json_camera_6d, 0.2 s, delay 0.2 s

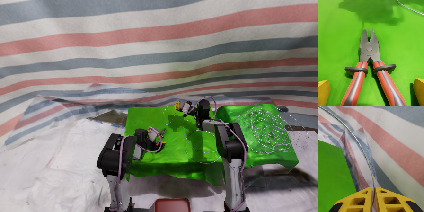R 109 -7 897, -86 -35 36, 36 -93 -3, 3. L -10 205 895, 59 -13 80, 74 48 -47, 94. Camera 790, -1 -68 -73
{"right": {"position": [0.109, -0.007, 0.897], "rotation": [-0.345, -0.103, -0.933, 0.365, -0.931, -0.032], "gripper": 0.003}, "left": {"position": [-0.010, 0.205, 0.895], "rotation": [0.325, -0.866, -0.380, 0.740, 0.483, -0.468], "gripper": 0.094}}

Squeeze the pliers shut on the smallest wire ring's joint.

{"right": {"position": [0.161, -0.041, 0.893], "rotation": [-0.332, -0.374, -0.866, 0.539, -0.829, 0.151], "gripper": 0.000}, "left": {"position": [-0.011, 0.205, 0.892], "rotation": [0.328, -0.870, -0.367, 0.740, 0.478, -0.473], "gripper": 0.094}}
